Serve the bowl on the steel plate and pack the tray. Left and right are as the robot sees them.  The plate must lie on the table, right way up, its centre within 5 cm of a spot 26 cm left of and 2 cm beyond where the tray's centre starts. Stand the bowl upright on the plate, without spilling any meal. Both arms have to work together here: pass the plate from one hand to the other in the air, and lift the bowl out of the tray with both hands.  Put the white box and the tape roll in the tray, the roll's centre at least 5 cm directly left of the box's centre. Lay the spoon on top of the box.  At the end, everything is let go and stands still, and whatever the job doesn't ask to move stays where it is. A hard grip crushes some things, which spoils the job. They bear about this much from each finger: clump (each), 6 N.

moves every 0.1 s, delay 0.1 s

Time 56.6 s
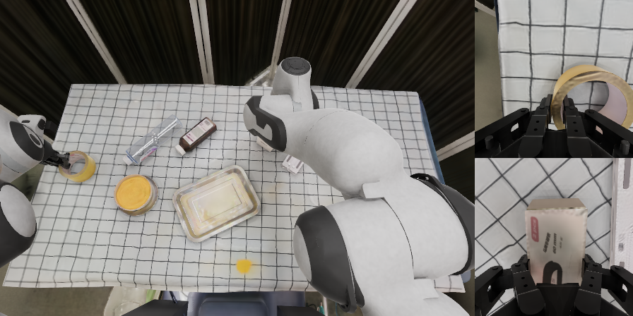C569 R535708357501600501577500436053e546584256 L355708325500600499600500499013e414574252

R501455498500493500490 L501471499
R501437497500486500490 L501459498
R497435488500479500490 L502448496
R492440478500475500490 L501441494
R485461464499475500490 L508446493497500502490
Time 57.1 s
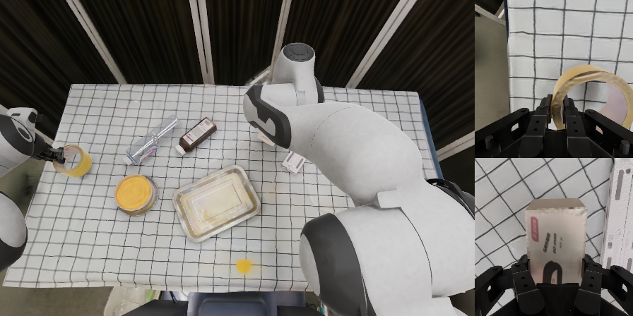C569 R534695358500600502584501447053e546579252 L355698326502600501600498499013e415570248

R480480453498476500490 L514453493497500502490
R480493452498479499490 L518464493496499502490
R480498452499480499490 L526477493496499502490
R480498454501480500490 L531486494496499503490
R481496458502481500490 L531492494496499503490
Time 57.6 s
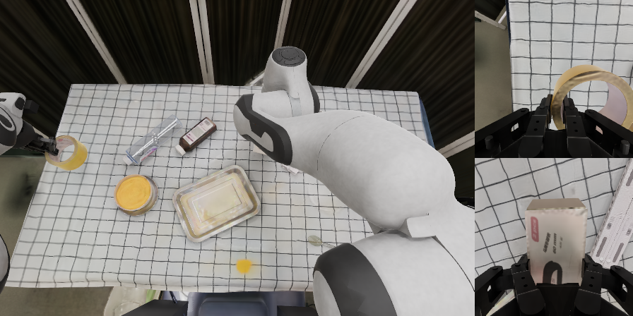C569 R526690345500600500596500471053e546570244 L362683327503600502600497498013e419562240

R481494457502480500490 L533495495496498503490
R480492456502479500490 L534496496497498503490
R481491459502481500490 L530496497497498504490
R480491458502480500490 L531496498498498504490
R480492457502480500490 L532496499499498504490
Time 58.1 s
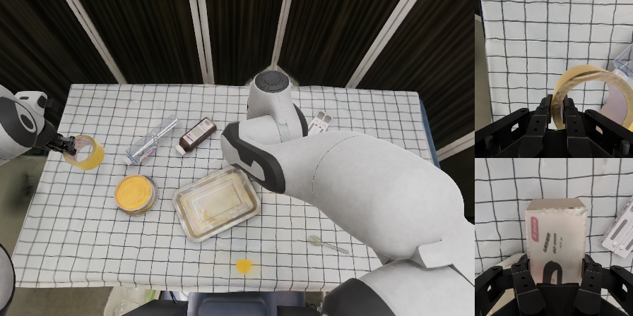C569 R516692330499600499600501494053e546564237 L376682327504600499600496498013e424559237

R482492460502481500490 L531496499499499504490
R481493458502480500490 L532496499499499504490
R480493458503479500490 L534495500499499504490
R482493461503480500490 L531495500499498504490
R481495460503479500490 L534495501499498504490
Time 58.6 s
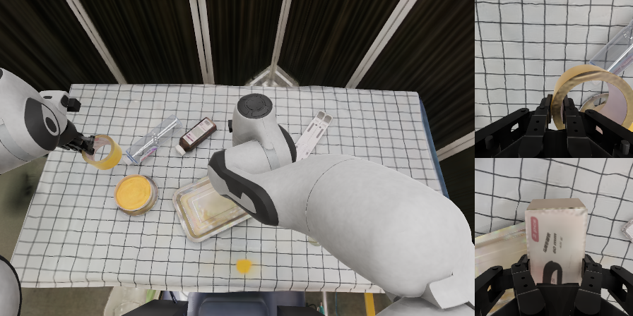C569 R507693316499600499598501518053e545560231 L389682327503600499600497498013e428557235

R481497459503478499490 L536496501499498504490
R484497466503481499490 L530496501500499504490
R488505473502486500490 L527496501500499504490
R492511481502490500490 L522496500500499504490
R496515487502492500490 L518495500500498504490
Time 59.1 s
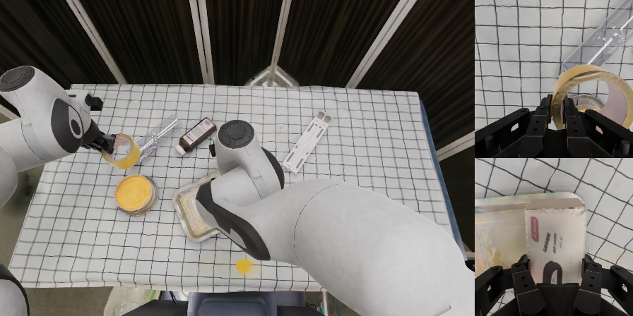C569 R500696303499600499592501538053e544558227 L403682328504600499600496498013e431556233

R497517491502494500490 L515495500500498504490
R496517496502495500490 L510495500500498504490
R496516499502496501490 L506496500500499504490
R496514502502497501490 L503496500500499504490
R497511503 L501496500500498504490
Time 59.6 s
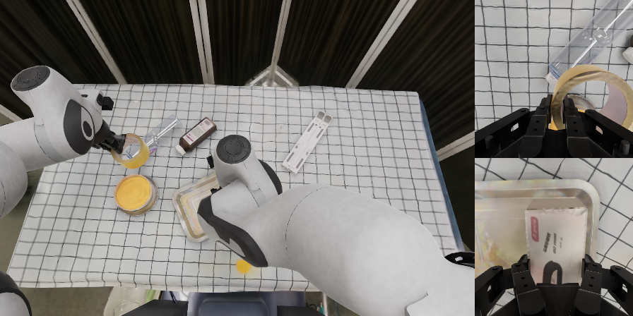C569 R499702299499600500590501543053e542559228 L409682328504600499600496498013e432556232

R498510504 L501496500500498504490
R498508504 L501496500500498504490
R498508505 L501496501500499504490
R499506505 L500496501500499504490
R499504505 L499496500500499504490
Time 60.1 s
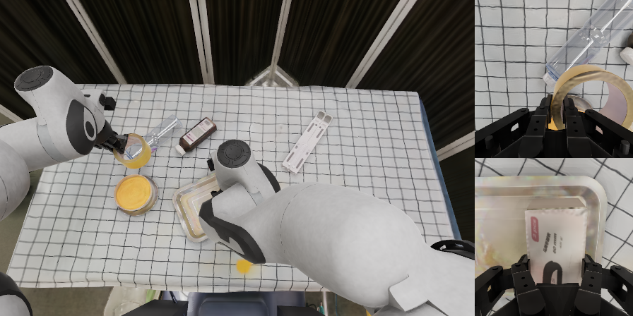C569 R499706298499600500590501544053e542561231 L411682328504600499600496498013e433555231

R499501506 L498496500500498504490
R499500506 L498496500500498505490
R499499506 L498496500500499504490
R499499506 L499497500
R499499505
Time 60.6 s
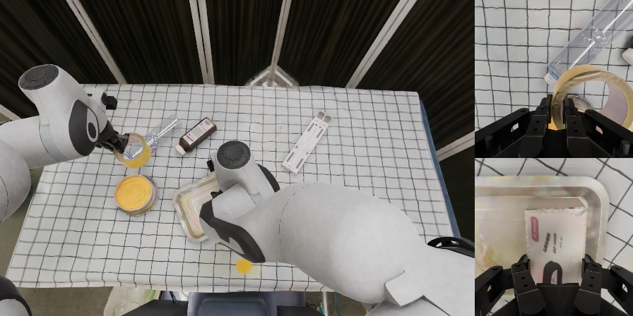C569 R499707299499600500590501544053e541561232 L411681328501600499600499499013e433555231

R500500504 L498500499
R500500504 L498501499
R500500503 L498501500
R499500502
R498500501
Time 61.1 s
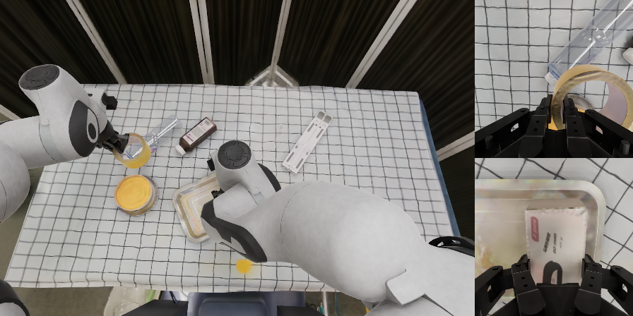C569 R499707300499600502589500545053e542561232 L411681328500600499600500499013e433555230

R497500500
R497500499
R498500499
hold
hold
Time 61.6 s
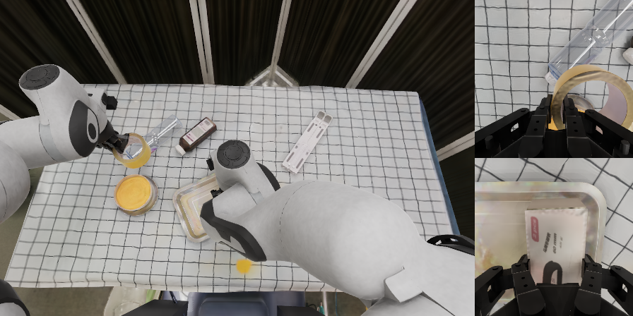C569 R498707300499600502590500544053e542561232 L411681328500600499600500499013e433555230

hold
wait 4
R500500499500500499532
R500500499500500499532
R500500499499500500532
R500500499499500500526
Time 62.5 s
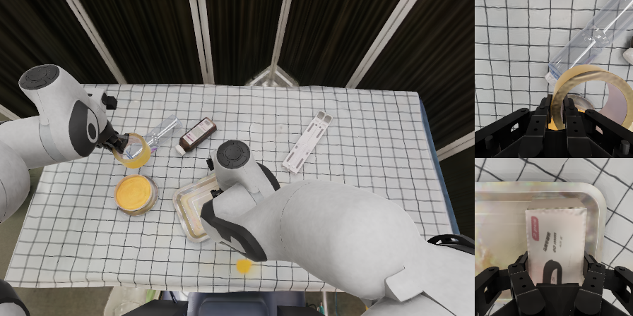C569 R498707300499600502590500544065e542561232 L411681328500600499600500499013e433555230

R500500499499500500513
hold
hold
hold
hold
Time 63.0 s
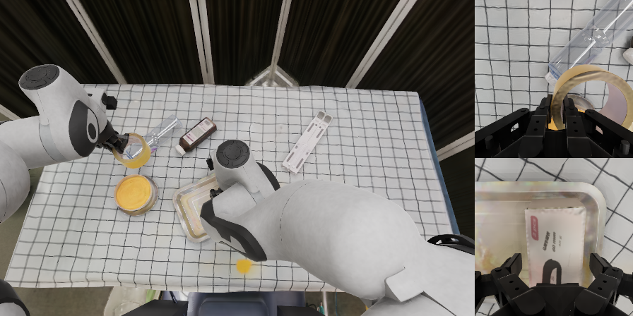C569 R499707300499600501590500544084e542561232 L411681328500600499600500499013e433555230

hold
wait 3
R500487499
R500473500
R503459498 L504501497
R507447497 L509502494
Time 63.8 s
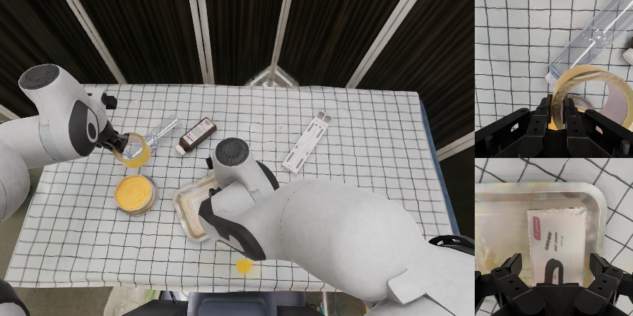C569 R498705300499600500590501543084e542561231 L411681328500600499600500499013e433555230

R511442494 L514502492
R524451487502494500493 L524502485
R536464479502490500493 L533502478
R545477472501487499493 L538501474
R551488467501486499493 L542498469
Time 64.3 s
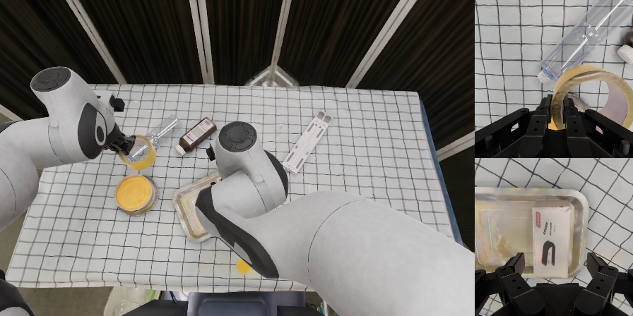C569 R502689300498600500588501548078e547554220 L416683327499600498600501498013e434555230

R552493466501486499494 L544495467
R552495466501486500494 L543493465
R551496468502486500493 L543493464
R552496470503486501494 L543493464
R552496471504486501494 L543494464
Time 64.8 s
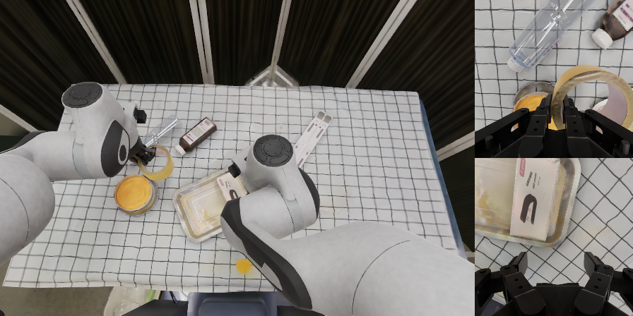C569 R518688290500600497578502562068e552550210 L431684319499600497600501498013e436552224

R551496471504487501493 L542495465
R551495470504487501493 L542495465
R550495470504486501494 L541495465
R549495470504486501493 L541496465
R549496470504486501493 L540497466
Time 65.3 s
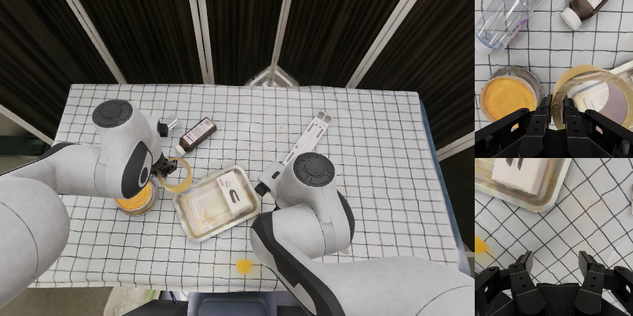C569 R535689281500600497567503574058e556547200 L446684309499600497600501498013e438550218

R548496470505486501493 L540498466
R535496477505490501500 L527498473
R535497477505490501494 L523506477
R537498476504488500494 L520515480
R543499474504486500494 L522523480
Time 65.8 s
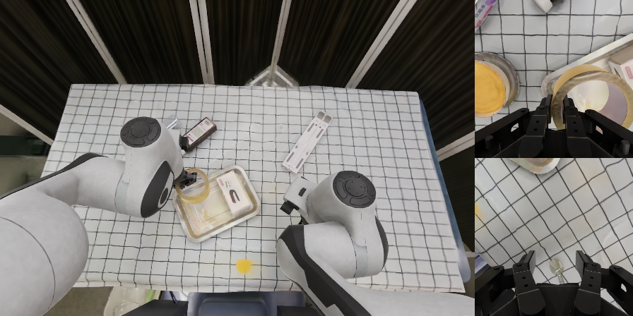C569 R549688273498600497557503582048e559547191 L458686302500600498600500497013e440549215

R546505473504485500492 L520532484
R543509474504486500493 L516538489
R536511476504487500493 L511539494
R528512479504488500500 L507536496
R519508484504491500500 L505527497
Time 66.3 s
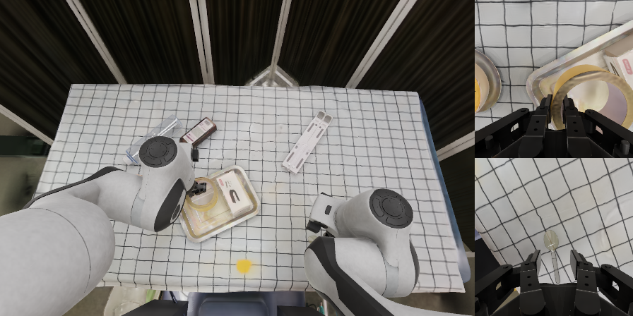C569 R564691266498600497544503590038e562547186 L463696298499600499600501497013e443551220

R513509488504492500500 L505520498499497499490
R510509490504493500500 L506513500500497499490
R509510491503493500500 L507510501500497498490
R509511491503494500500 L507509501500497498490
R509512492502494499500 L507510500500497498490
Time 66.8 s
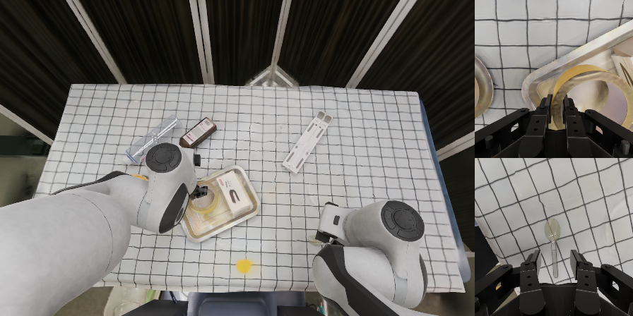C569 R569694263498600498537502593038e563547186 L463702298499600499600501496013e445553226

R509512492502495499500 L507510500500497498490
R509513492502495499500 L507511500500497498490
R508513493502495500500 L507510500500497498490
R507510493502496500500 L506508499499496498490
R505508494502496500500 L506506499499496498490
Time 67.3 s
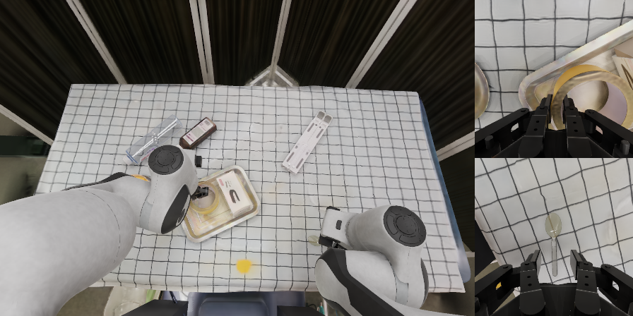C569 R571696262498600499534502594038e564547188 L464705298499600499600501496013e446554228

R503506495502497500500 L506504499500497498490
R501504496502497500500 L506503499500497498490
R500504496502497500500 L506503499500497498490
R500504496502497500500 L504503499
R499504496 L502502499
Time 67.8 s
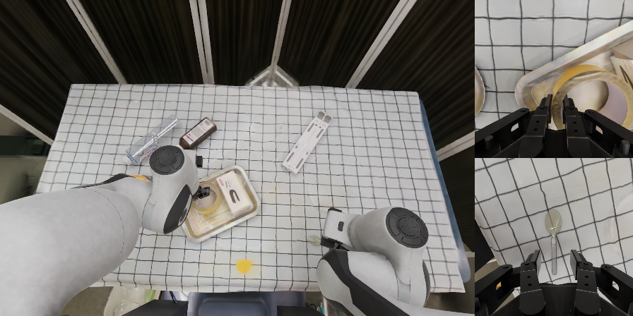C569 R572697261499600499533501594038e564547189 L465706298500600499600500498013e446555229

R498503497
R498502499
R498500500 L498500501
L498499501
hold
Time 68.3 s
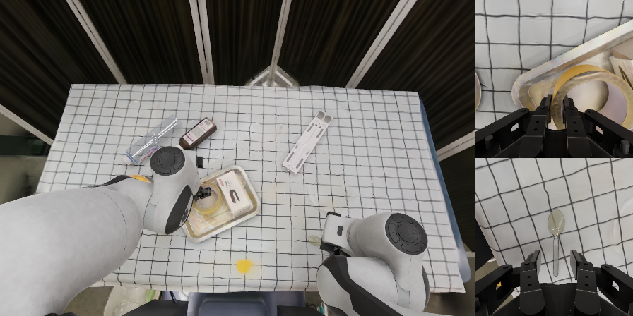C569 R572698260498600500531500595038e565547189 L466706297500600499600500499013e447555229

hold
hold
hold
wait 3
R501503501 L500500500500500500521
R501506501 L500500499500500500521
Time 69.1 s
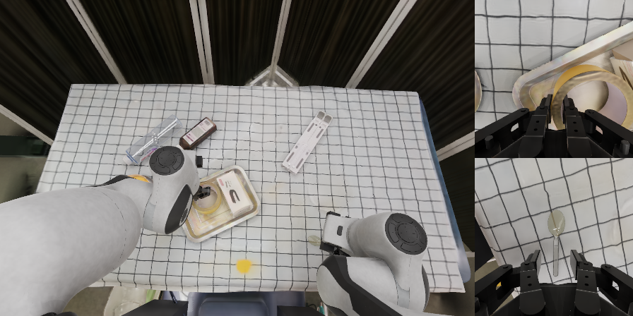C569 R572698260498600500531500595038e565547190 L465706298500600499600500500013e446555229

R501511501 L500485499500500500521
R501516501 L500470499500500500512
R501515500 L499469498
R500515499 L494458496
R500514500 L489452493
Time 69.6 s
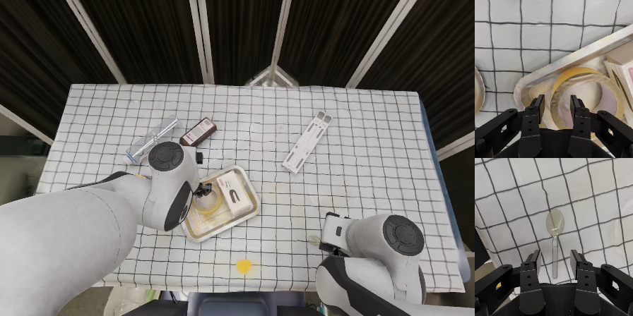C569 R572701260499600501531500595038e565547194 L466702299501600499600499500034e445554226

R500514502 L484447492
R500510502 L485458491
R500510503 L473466491
R500510503 L462474489499502502500
R500510504 L451478488499502503500
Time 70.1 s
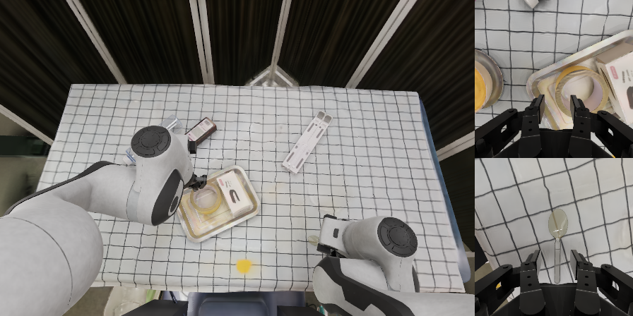C569 R572705260499600501531500595038e565548201 L463687301503600500600497501034e440549215

R500509504 L459484487499502503500
R501510504 L457485486499502503500
R501510504 L457485485499502502500
R501511504 L452485485
R501509503 L461487486
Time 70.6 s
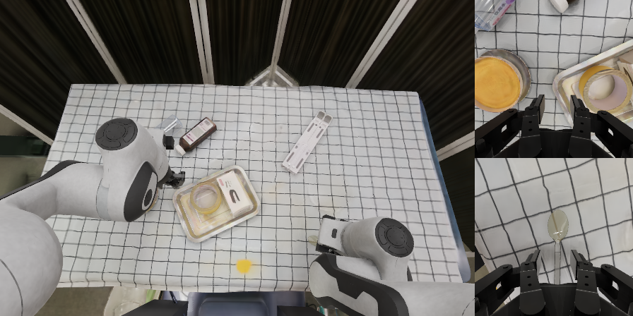C569 R572708260498600501531500595038e564548205 L449682301502600499600498500034e436548209

R501510503 L459486486
R501510503 L461487485
R500509504 L462487485
R499509504 L464488485
R497508504 L473490486
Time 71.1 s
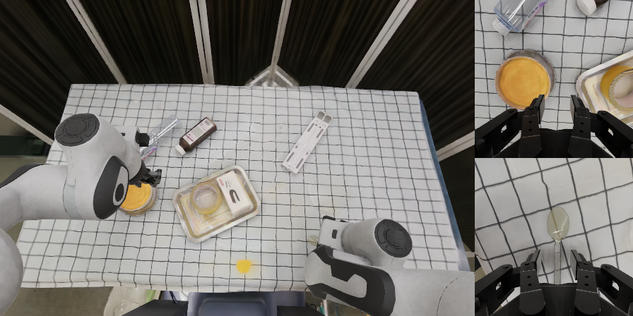C569 R573710260498600501531500595038e563549210 L435679301502600499600498501034e433547206

R498507504 L478491486
R499506503 L482492487
R501505503 L483493487499502502500
R501505503 L483493487
R501504503 L484493487
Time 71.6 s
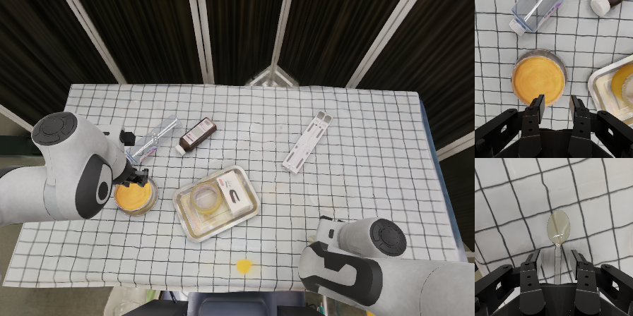C569 R572712260498600500531500595038e561550214 L428677301502600500600498500034e432547204

R501504503 L485493487
R501504503 L486493488
R501504503 L486493488
R500504503 L489494489
R500504503 L491495489498501502500
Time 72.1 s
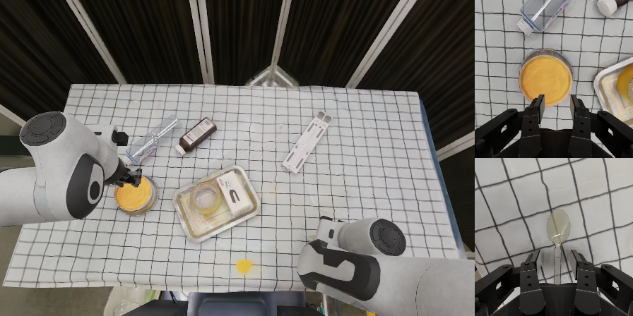C569 R572712260499600500531500595038e561551215 L425676301502600500600498500034e431547203

R500503503 L493495489498502502500
R500503503 L495495489498502502500
R500502503 L495495490
R500502503 L495495490
R500502502 L496495492
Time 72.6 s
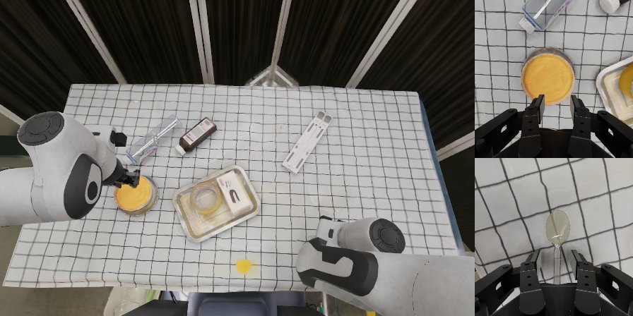C569 R572713260498600500531500595038e561551216 L424676300501600499600499499034e431547202

L498497494
L500499495
L502501496
L503503497
L503503499
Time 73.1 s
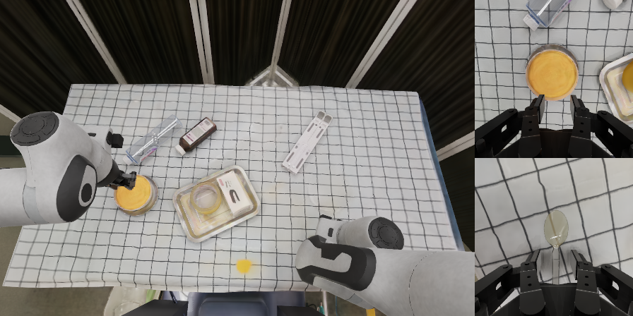C569 R572714261498600500531500595038e561552217 L422674298500600498600500498034e430547200

L502502501
L502501502
L502500503
L501500503
L500500503
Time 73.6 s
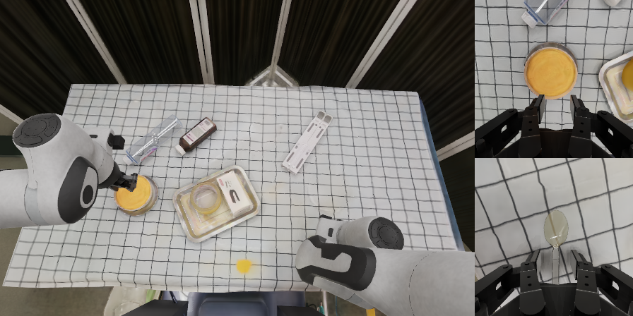C569 R572714261498600500531500595038e561552217 L423675297500600498600500498034e430547200

L499500502
L499500502
hold
hold
hold
R500499500500501500462
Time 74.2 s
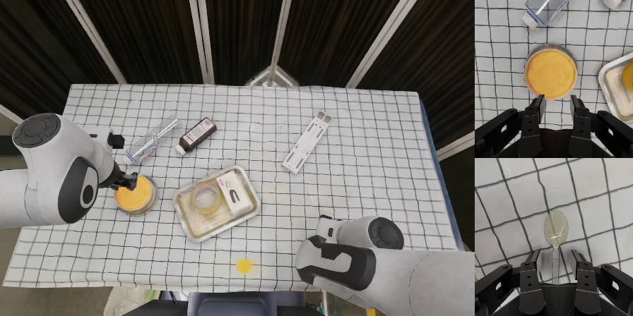C569 R572714261498600500531500595038e561552217 L423675298500600498600500499034e430547200

R500499500500501500462
R500499500500501500462
R500499500500501500477
R500499500500501500491
R500499500500501500492
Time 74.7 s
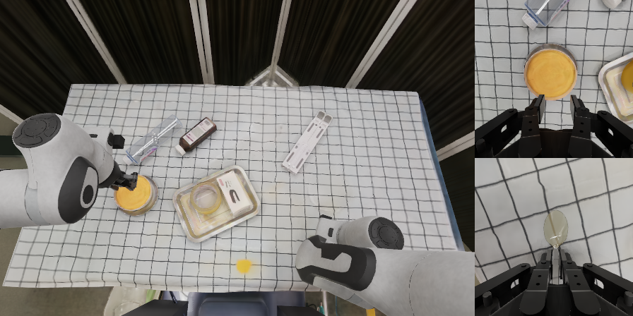C569 R572714261498600500531500595008e561552217 L423675298500600498600500499034e430547200

R500499500500501500492
hold
R498499500
R498499500
R498499500
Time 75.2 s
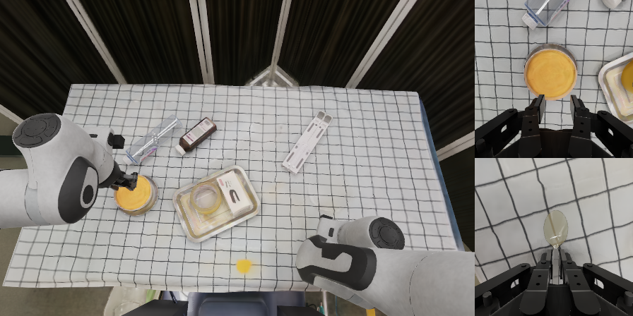C569 R572714261499600500532500595008e561551217 L423675298500600498600500499034e430547200

R498486500
R497473501
R486455505500505500492e522483422
R474439508500509501492e522483401
R460432515501514502492
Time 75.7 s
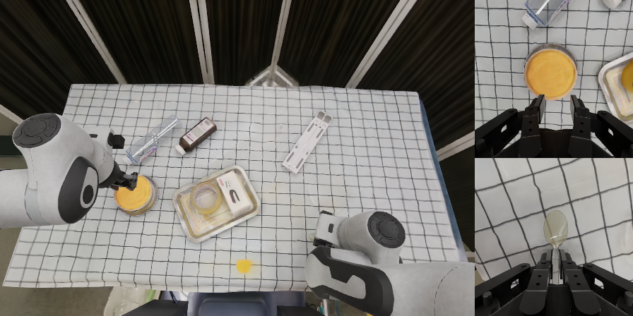C569 R571709262500600499534501594008e563550209 L423675298500600498600500499034e430547200

R451431522503516502492
R450448524502515501492
R452467523501514500492
R455483521499513499492
R469495516497510499492
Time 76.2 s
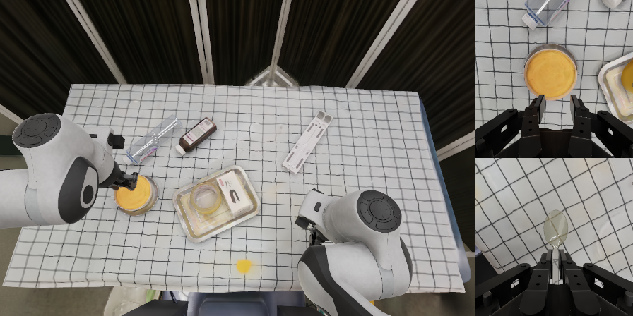C569 R554688271498600503551499586008e566547184 L423675298500600499600500499034e430547200

R469502517497510499492
R468506520496510499492
R462509524496511499492
R468510520496509498492
R465511522496509498492
